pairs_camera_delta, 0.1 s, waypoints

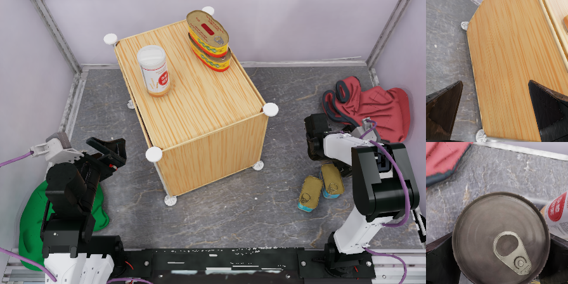R 440 50 1002, 90 4 44, 21 84 -50, 73. L -266 17 818, -3 -75 66, 80 -42 -43, 84. Camera 961, -3 -50 -86

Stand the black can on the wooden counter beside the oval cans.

R: position x=+1 y=+3 z=-3 rotation rx=+0.3 ry=+0.2 rz=+0.4 grip=-19 | L: position x=+0 y=+0 z=+0 rotation rx=+0.1 ry=+0.0 rz=+0.0
